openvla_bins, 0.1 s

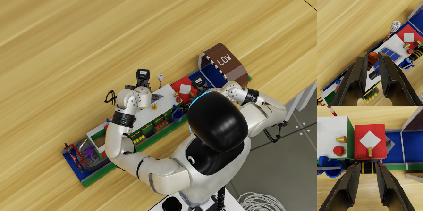R 127 -28 1646, -35 -3 94, 82 -49 29, 24. L -50 -53 1558, 1 -19 98, 100 7 0, 16. Camera 1554, 0 -47 -88

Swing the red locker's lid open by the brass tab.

126 127 133 129 129 128 75 118 131 126 129 125 121 3
